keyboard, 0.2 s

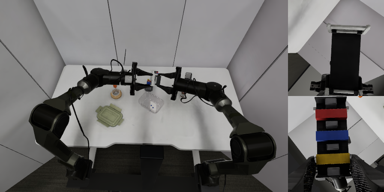R 74 588 479, -88 20 42, -11 79 -60, 43. L 22 584 479, 98 19 9, 11 -80 59, 42. Camera 910, 0 83 56, 100 0 0

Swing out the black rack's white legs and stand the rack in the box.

R> x13 L> a9 f1 w3 x1
